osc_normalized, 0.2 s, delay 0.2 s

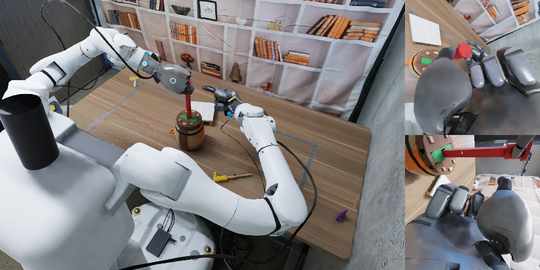R 541 -58 305, -12 99 -8, -72 -3 69, 47, tips -66 -135 233, -63 -194 232, -28 -136 138, -7 -141 132, 7 -152 120. L 488 1 347, 87 4 -49, 6 -100 2, 21, tips -63 151 219, -63 184 220, -32 148 125, -15 158 120, 5 162 111. Camera -231 -439 965, 60 31 -73, 46 -89 0

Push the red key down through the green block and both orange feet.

[0.000, 0.000, 0.000, 0.000, 0.000, 0.000, -0.05, 0.000, 0.000, 0.000, 0.000, 0.000, 0.000, 0.000, 0.000, 0.000, 0.000, 0.000, 0.000, 0.000, 0.000, 0.000, -0.003, -0.003, -0.001, 0.000, 0.000, 0.000, 1.00, 0.000, 0.000, 0.000, 0.000, 0.000, 0.000, 0.000, 0.000, 0.000, 0.000, 0.000, 0.000, 0.000, 0.000, 0.000]
